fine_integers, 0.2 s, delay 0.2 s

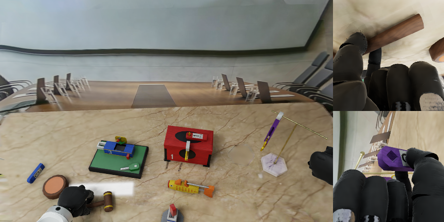R 402 -479 195, 49 -50 -72, -71 -70 0, 9, tips 14 -135 183, 14 -155 183, -3 -130 114, 11 -124 105, 25 -126 96. L 376 286 10, 8 -37 -93, 98 20 0, 12, tips -8 143 198, -10 155 184, -25 138 99, -4 131 97, 12 130 94. Camera 33 23 810, 70 -2 -71, -5 -100 -2
40175,-47872,19484,24635,-10301,9932,907,1434,-13539,18283,1414,-15465,18284,-338,-13011,11386,1109,-12363,10503,2485,-12636,9629,37551,28645,1021,17810,21859,-3512,1224,-761,14300,19828,-1019,15527,18379,-2471,13823,9877,-380,13061,9739,1173,12957,9366

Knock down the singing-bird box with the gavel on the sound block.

42447,-48521,19962,24686,-10111,9825,0,1425,-13531,18291,1408,-15480,18294,-338,-13011,11386,1111,-12363,10506,2486,-12636,9630,37540,28635,1038,17812,21867,-3519,0,-761,14300,19828,-1019,15527,18379,-2472,13824,9876,-381,13061,9738,1173,12957,9365
